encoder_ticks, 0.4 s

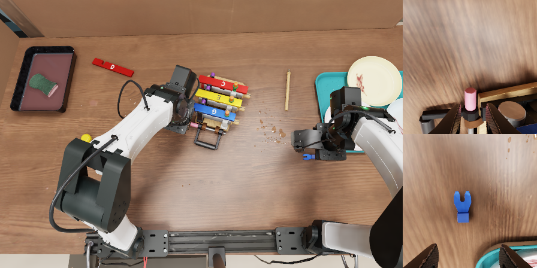R joints -8 89 54 -53 4 -95, 253 -301 75, 2 -9 -100, 100 -6 2, 48. L joints -22 107 73 -42 -1 -93, 363 105 74, 22 -8 -97, 92 -32 23, 21. Camera 63 38 795, 33 2 -95, -2 -100 -3
1954,3064,2657,1449,2095,970,48,1797,3265,2875,1568,2034,986,21

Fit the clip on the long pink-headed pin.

1948,3070,2642,1453,2105,964,48,1797,3267,2873,1569,2037,984,21
